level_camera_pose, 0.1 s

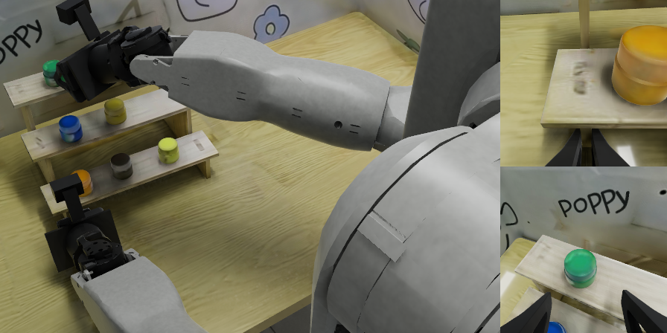R -276 690 909, -68 51 53, 61 1 79, 58. L -289 887 765, -44 42 79, 88 0 48, 8. Base. Camera 909, 0 71 71, 100 0 0
R431673477432551553561501579058 L428722441456542579588500548008 B500500500

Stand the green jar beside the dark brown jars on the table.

R430672477431551552561501579058 L428722441456542579588501548000
